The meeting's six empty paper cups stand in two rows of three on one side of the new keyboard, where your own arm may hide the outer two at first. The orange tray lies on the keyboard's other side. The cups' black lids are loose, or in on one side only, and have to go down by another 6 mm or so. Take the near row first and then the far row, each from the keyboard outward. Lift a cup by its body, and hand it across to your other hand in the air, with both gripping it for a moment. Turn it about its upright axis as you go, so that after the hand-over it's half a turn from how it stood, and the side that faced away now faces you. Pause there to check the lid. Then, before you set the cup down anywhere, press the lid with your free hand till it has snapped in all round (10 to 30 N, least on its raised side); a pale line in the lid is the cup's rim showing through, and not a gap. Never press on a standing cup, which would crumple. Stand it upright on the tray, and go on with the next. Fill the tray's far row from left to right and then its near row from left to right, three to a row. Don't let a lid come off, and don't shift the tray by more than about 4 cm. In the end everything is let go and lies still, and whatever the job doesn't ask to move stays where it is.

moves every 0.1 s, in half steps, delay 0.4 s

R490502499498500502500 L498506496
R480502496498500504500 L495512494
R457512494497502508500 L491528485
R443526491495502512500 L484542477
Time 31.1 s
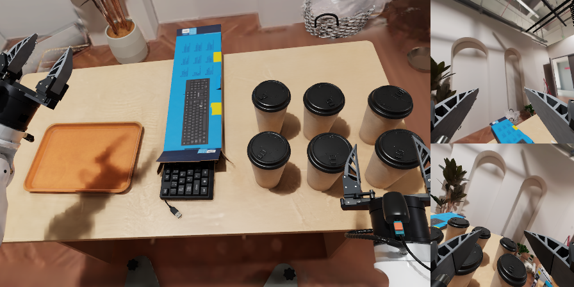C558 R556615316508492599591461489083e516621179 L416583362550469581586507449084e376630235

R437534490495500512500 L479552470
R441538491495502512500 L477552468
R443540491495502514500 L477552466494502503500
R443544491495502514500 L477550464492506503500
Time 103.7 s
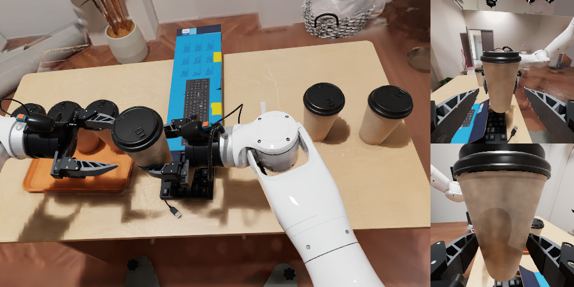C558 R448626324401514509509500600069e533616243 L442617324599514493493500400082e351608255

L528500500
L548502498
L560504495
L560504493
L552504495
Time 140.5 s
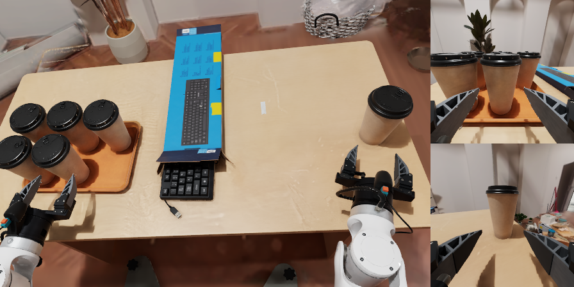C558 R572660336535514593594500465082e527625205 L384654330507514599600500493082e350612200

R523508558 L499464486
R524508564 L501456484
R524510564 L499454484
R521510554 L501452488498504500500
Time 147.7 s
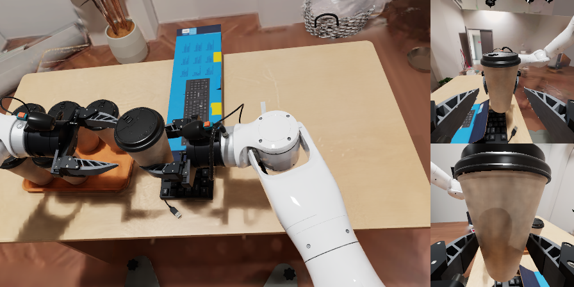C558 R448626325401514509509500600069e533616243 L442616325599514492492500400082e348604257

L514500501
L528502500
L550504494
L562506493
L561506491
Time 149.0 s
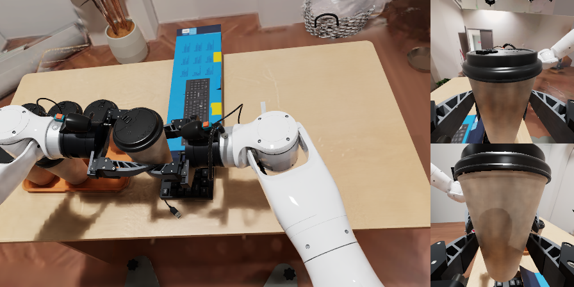C558 R448626324401514509509500600069e533616243 L458618324599514492492500400079e355608260

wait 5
R500498500500498500515
R502498500500498500515
R516500501500500500509
R534502501
R558504501 L498500500500490500490
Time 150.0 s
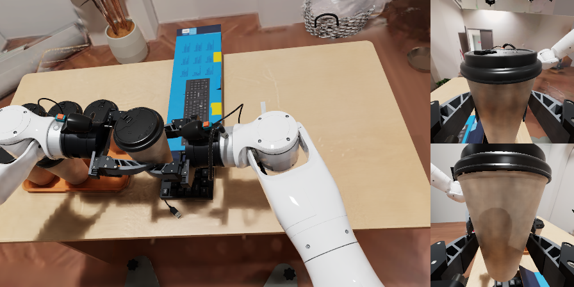C558 R448626324401514508508500600073e533616243 L459618324599514492492500400075e355608261

R570502500e537478487 L498500500500480500490
R570490502e539472489 L496500498500472500490
R564478500 L496500500500468500490
R540452502 L496502498498470500490
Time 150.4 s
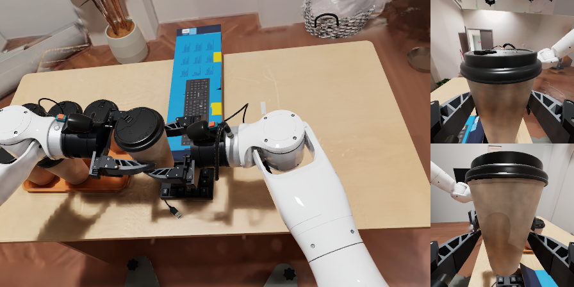C558 R452626323401513507507500600082e535615242 L459618324599514494494500400075e355608259

R521434506 L494504501498472500490
R508444505 L496502500498480500490
R508446505504506496500 L494504501500480500490
R506436503501510494500e530470493 L493502509500474500490
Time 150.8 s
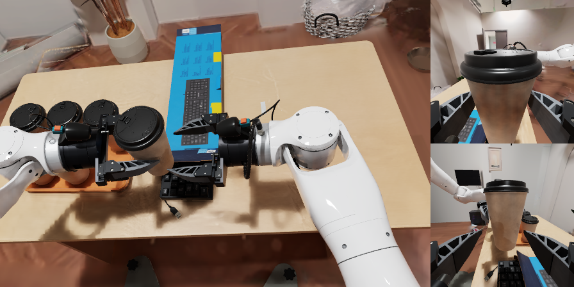C558 R464622322401514507507501600082e541610240 L459618326598514516516501401075e350610251

R504438504501508494500e526470496 L494504503498480500490
R502472502 L498502498500492500490
R502490504
R505472506499512492460 L493502509500482500490
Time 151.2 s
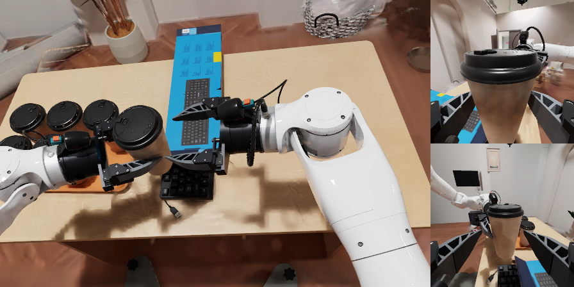C558 R465610323402515510510501600082e545607240 L457619327593514533534500406075e348611244

R505446508499522486460 L489504517500466500490
R497456506500522482460 L493506509500464500490
R489482509498524480460 L493504509500464498490
R477496514499520484470 L493504509498464498490e533536461
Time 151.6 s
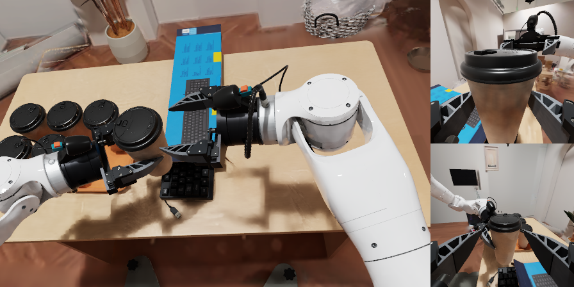C558 R465604323403518513513501599075e548604239 L457619328590514542542500409075e347612241

R471502517499514490487 L493506509498464498490e541538464
R466506519499508494500 L495502510500462498490
R466506519 L497506508498464498490
R481502514 L502502502498482498490
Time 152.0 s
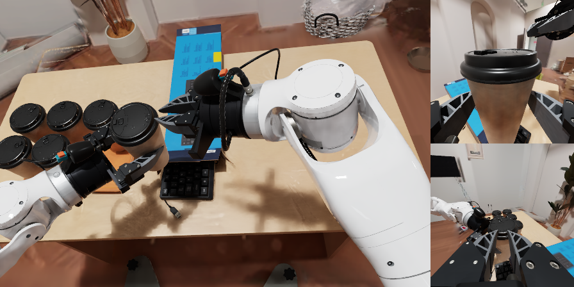C558 R463598325409530528530501595013e551601238 L454621332574514565566501425075e350616234

R487504515 L502502502500484498490
R483506518 L495500507502476500490
R481506516 L502504500498480498490
R491504513 L502504502498488500490
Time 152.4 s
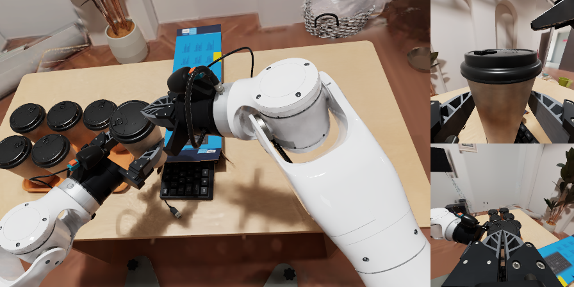C558 R456599327411534532534500594003e548603241 L452622335555514582583500445075e359624228

R495502512 L502502502500492500490
R493504513 L500500502500492500490
R491504513 L500500500500494500490
R491504513 L500502500500494500490
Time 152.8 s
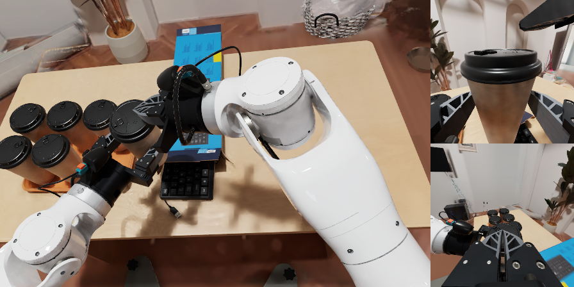C558 R453600329411534532534500594003e545604244 L451622336542514589590500457075e366627226

R493504513 L498502500500492500490
R497502510
R503502508
R505500508
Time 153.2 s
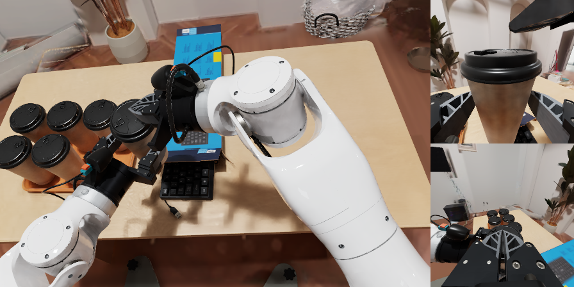C558 R450600331411534532534500594003e544605246 L451622337537514592593500462075e368628226

R505502506
R505502506
R505502506
R504500504
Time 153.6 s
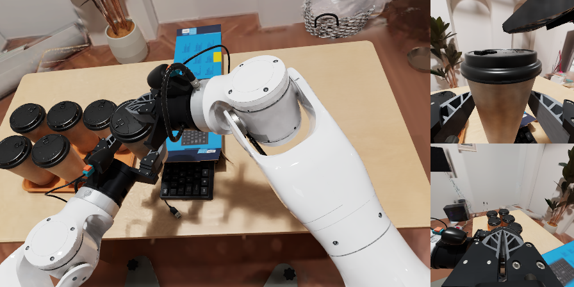C558 R449600331411534532534500594003e543605247 L451622337535513593594500465075e370629225

R502500504
hold
hold
hold
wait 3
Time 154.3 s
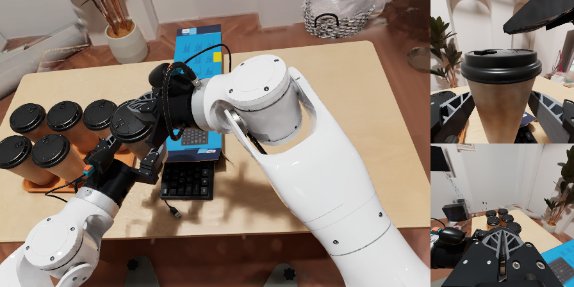C558 R449600332412534533535500594003e543605247 L451622337535514593594500465075e370629225

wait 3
R513504515
R527510530
R520522518
R504534502
R497540492
R497540492
R499536492 L502494502
R499532492 L502492502
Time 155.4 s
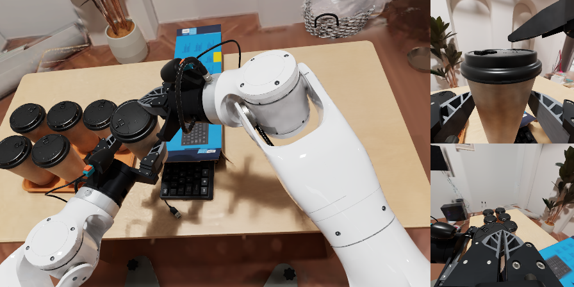C558 R453604336412533533535499594003e543604247 L451623337535514593594500465075e370629225

R499528492 L502488502
R499526492496500496500 L502488502
R499500494494500497500 L502488502
R500474496494500497500 L502488502
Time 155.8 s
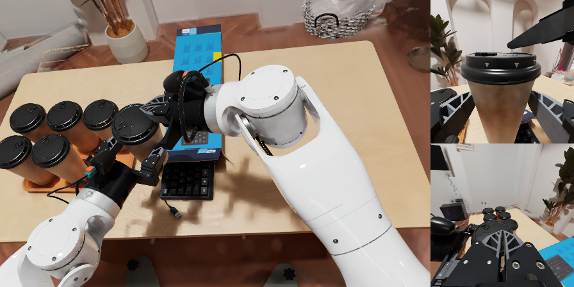C558 R452607336412532534535498594003e543606246 L450624336534515593594501465075e370629225

R500452498 L500490502
R500442500 L498506500
R500458500 L498518498
R498482498 L498518498
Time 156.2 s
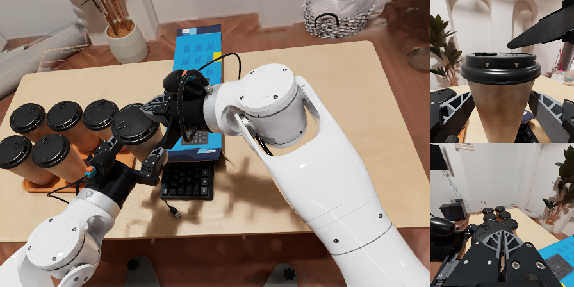C558 R453606336412534534536499593003e543605246 L451623336535514593594500465075e370629225

R498498496 L500514498
R498498496 L500510498
R498498496 L500506498
hold
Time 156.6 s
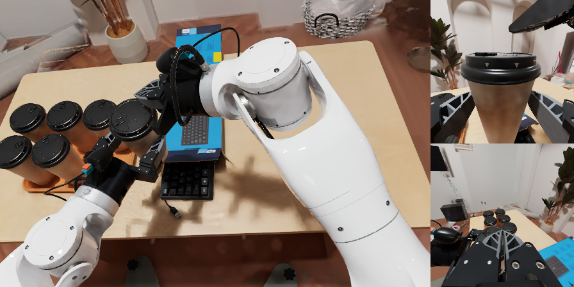C558 R453598336412535534536500593003e543603249 L451621337535512593594500465075e370629226

hold
hold
R500500500500500500540 L490502501
R500498500500500500540 L482502502498496500490
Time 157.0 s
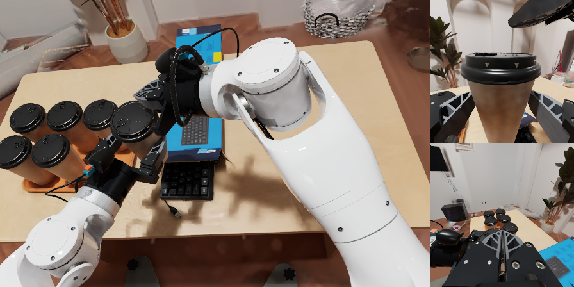C558 R453597336412535533535500594003e543603249 L451622337535513593594500465075e370629225

R500496500500500500540 L462508505500492500490
R502492500500500500540 L446516507500490498490
R506490497500500500534 L434528508500486500490
R510490497502500500518 L434532506500486500490
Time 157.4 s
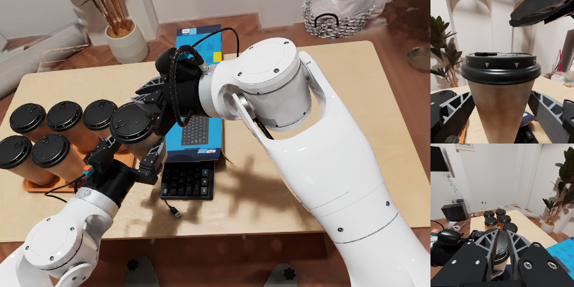C558 R453597335412534533535500594026e543603249 L450623337534514593594500465075e369629225

R514492497502500500505 L438538505500486502490
R516494497 L438538507500484502490
R520496496 L440540505498486500490
R522498494 L440538505498486500490
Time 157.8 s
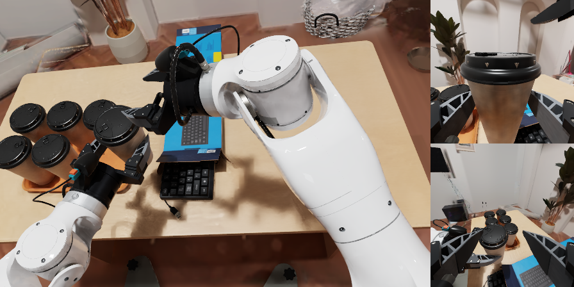C558 R453596335412534533535500594082e544602249 L437627338526514596596499474075e366627220

R525500492 L440540507500486500490
R527500492 L442542507500488500490
R529500491 L445548509498490502490
R529502491 L449548513500492502490
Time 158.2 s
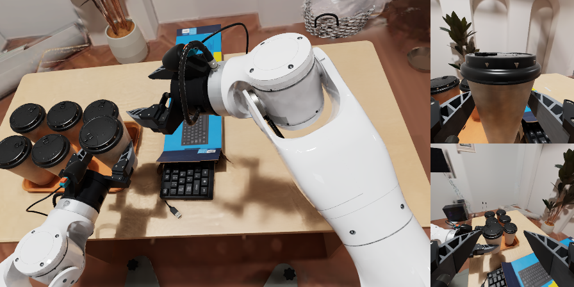C558 R456595334412534533535500594082e545601247 L427634339517514598598500483075e363626217

R529502491 L461548515
R529500491 L472548519500496500490e512506503
R527500492 L481538518e516508505
R525502492 L491528513
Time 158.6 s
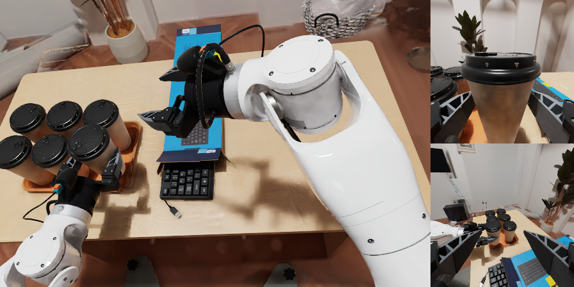C558 R462595332412534533535500594082e548600244 L415643341509514599600500491075e362625214

R522502494 L497518508
R520500494 L500512504
R516500497 L504504504
R512500497 L504500504
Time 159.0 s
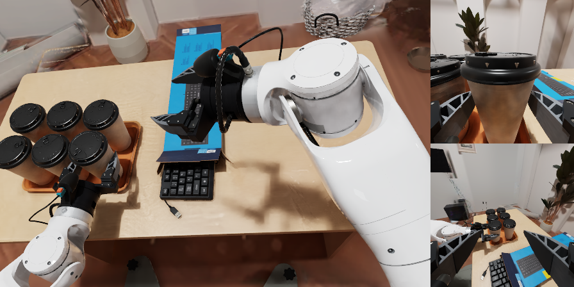C558 R467595330412534533535500594082e551598240 L410652344507514599600500493075e364626215

R508500497 L502500502500502500514
R506500499 L502500502500502500509
L499498492500500500506
L500496482
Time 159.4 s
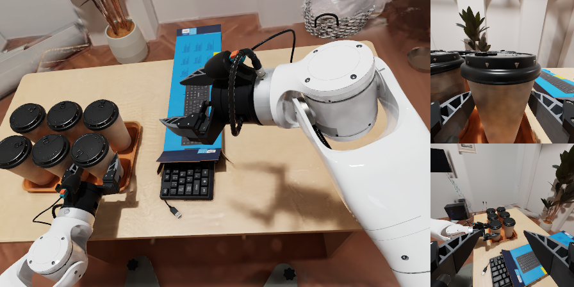C558 R470595329412534533535500594082e553597238 L410655344506514599600500493075e364626215

L497496464
L496496456
L496498458
L498498474
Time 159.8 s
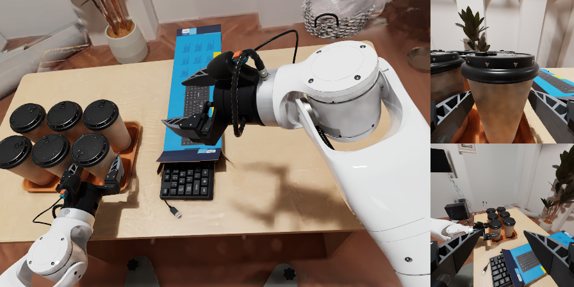C558 R471595328412534533535500594082e553597237 L410655343507514599600500493082e364626214

L496498480
L496496480
L496498480
L497498484
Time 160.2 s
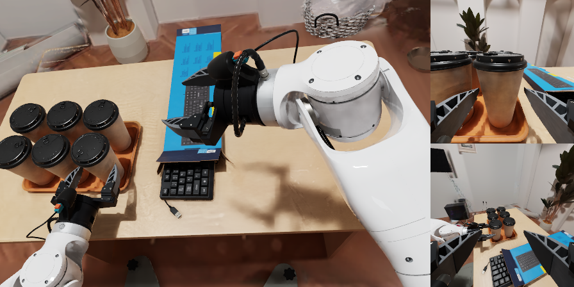C558 R471595328412534533535500594082e553597237 L410654335507514599600500493082e361623209

L497496486
L497496486
L497496484
L497498488
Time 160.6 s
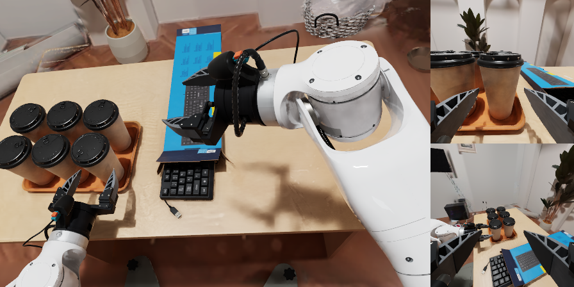C558 R471595328412534533535500594082e553597237 L409654332507514599600500493082e360622206

L499498494
hold
hold
hold
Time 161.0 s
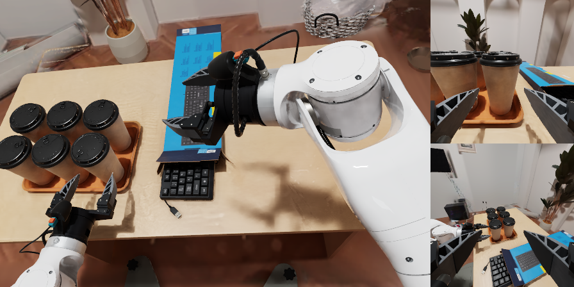C558 R471595328412534533535500594082e553597237 L409654329507514599600500493082e359621204

hold
hold
hold
hold
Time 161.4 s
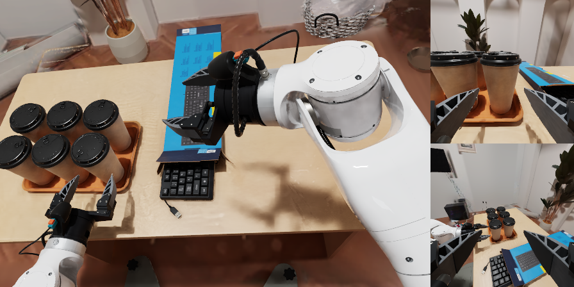C558 R471595328412534533535500594082e553597237 L409654328507514599600500493082e359621204

hold
hold
hold
hold
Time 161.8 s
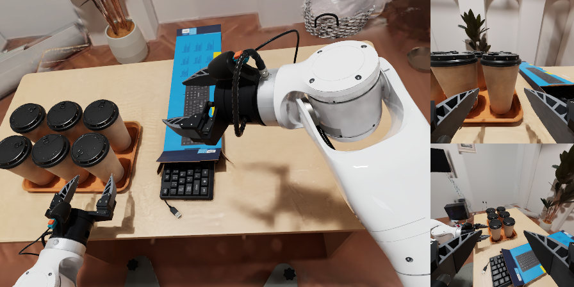C558 R471595328412534533535500594082e553597237 L409654328507514599600500493082e359621204

hold
hold
hold
hold
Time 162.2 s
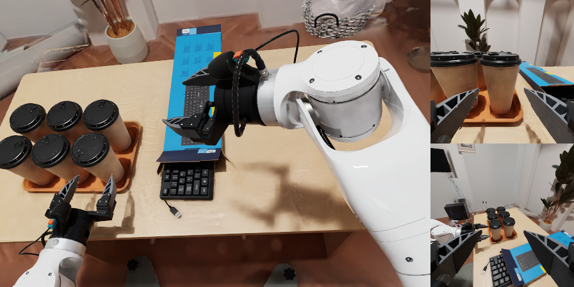C558 R471595328412534533535500594082e553597237 L409654328507514599600500493082e359621204

done
